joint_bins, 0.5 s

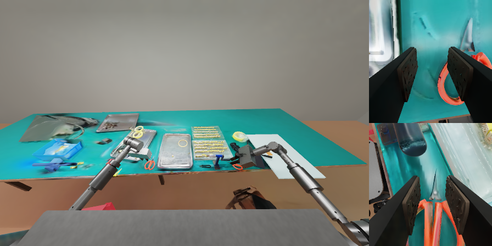R joints 104 -80 -79 -71 65 79 -79, 538 -376 33, 18 54 -82, 95 -31 0, 27. L joints 65 114 -87 -84 3 88 -16, 563 310 34, 25 -3 -97, -14 -99 0, 32. Torso joints 227. Base. Camera 80 -1 760, 80 0 -61, 0 -100 0

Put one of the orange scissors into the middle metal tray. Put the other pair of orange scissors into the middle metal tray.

128 128 128 128 128 128 128 88 114 135 133 140 132 127 119 106 128 128 128 128
